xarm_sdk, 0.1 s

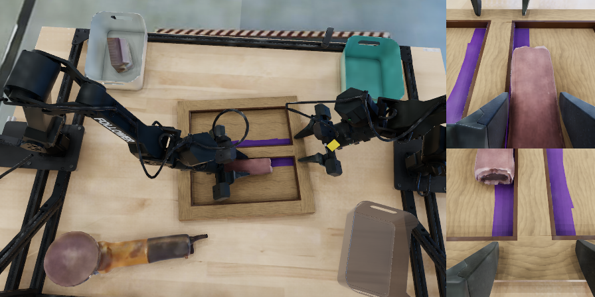R 29 -165 35, -9 71 -70, 99 12 0, 57. L -28 -21 38, 11 -84 -53, -99 -13 0, 38. Camera -276 25 795, 36 1 -93, 6 -100 1
right.set_servo_cartesian([29.0, -164.7, 34.7, -179.7, -45.7, 96.6])
right.set_gripper_position(602)
left.set_servo_cartesian([-27.6, -20.5, 38.5, 179.6, -57.7, -82.4])
left.set_gripper_position(409)

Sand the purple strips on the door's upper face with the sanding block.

right.set_servo_cartesian([29.0, -164.8, 34.7, -179.7, -45.7, 96.6])
right.set_gripper_position(592)
left.set_servo_cartesian([-25.7, -37.6, 39.3, 179.9, -58.1, -82.6])
left.set_gripper_position(0)
